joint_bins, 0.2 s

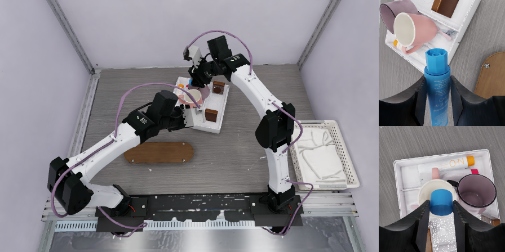R joints 27 123 125 -46 -28 -29, 466 6 223, 35 72 -60, 92 -40 6, 27. L joints -42 77 66 -30 4 46, 292 54 212, 52 -57 -64, -84 -17 -52, 29. Camera -174 14 960, 50 2 -87, -1 -100 -3

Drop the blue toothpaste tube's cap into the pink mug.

131 148 152 117 136 132 0 133 134 136 110 139 128 0
